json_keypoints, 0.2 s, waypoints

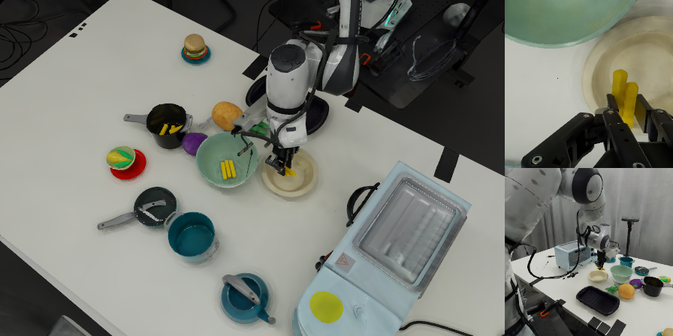R 615 225 90, 10 18 -98, -98 -17 -13, 23. Camera 995 513 981, -31 -34 -89, -74 67 1
{"arm": {"points": [603.1, 203.5, 207.2, 636.3, 229.1, 92.7, 593.9, 221.7, 87.0]}}

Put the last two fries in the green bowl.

{"arm": {"points": [597.5, 199.4, 217.2, 616.0, 224.1, 100.8, 596.0, 220.7, 98.7]}}
